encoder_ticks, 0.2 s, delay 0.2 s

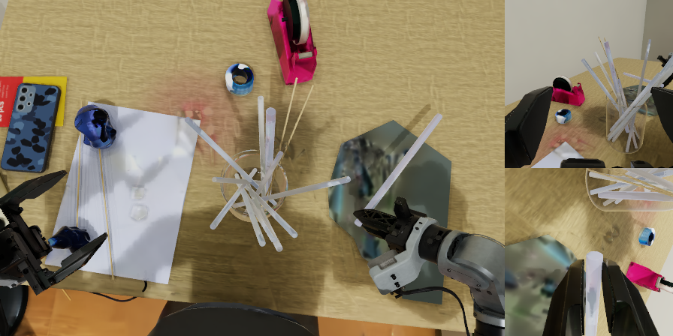R joints -6 -57 -14 -10 -9 -52 69, 214 -170 121, 28 62 -73, 53 54 66, 11. L joints 44 47 54 -34 -75 -3 -62, 167 201 271, 65 -75 10, -75 -66 -7, 80. Camera 149 19 701, 20 -1 -98, 12 -99 4
1974,1401,1888,1936,1947,1460,2838,11,2553,2583,2665,1666,1190,2018,1345,80

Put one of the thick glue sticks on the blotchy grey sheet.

1989,1494,1913,1963,1719,1345,2799,0,2553,2583,2665,1666,1190,2018,1345,82
